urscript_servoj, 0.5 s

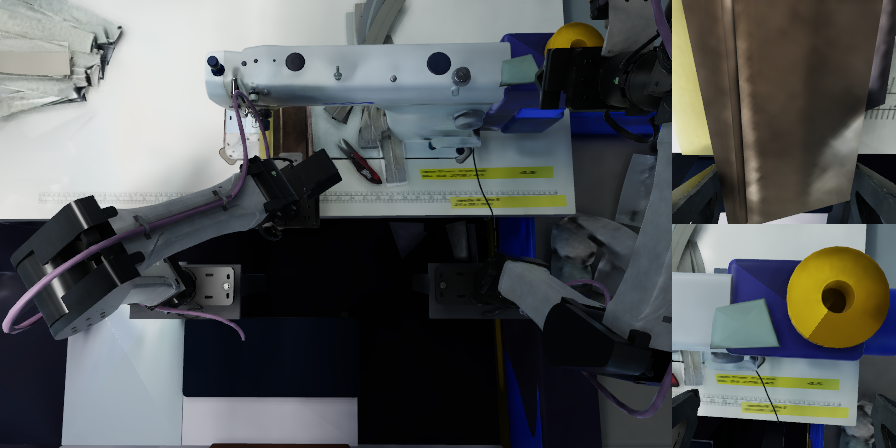R joints -12 75 90 -80 -7 -11, 273 -323 297, 44 3 -90, 2 -100 -3, 90. L joints -57 91 47 -45 -1 -57, 136 82 32, 3 0 -100, 1 -100 0, 64. Camera 23 -21 853, 11 2 -99, 0 -100 -2
servoj([-0.2057, 1.3106, 1.5672, -1.3933, -0.1198, -0.1976]) # right
rq_move(0) # right
servoj([-0.9924, 1.5913, 0.8120, -0.7807, -0.0208, -1.0023]) # left
rq_move(72) # left

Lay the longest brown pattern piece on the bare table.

servoj([-0.9270, 1.3406, 0.6198, -0.8062, -0.0114, -0.4935]) # left
rq_move(84) # left
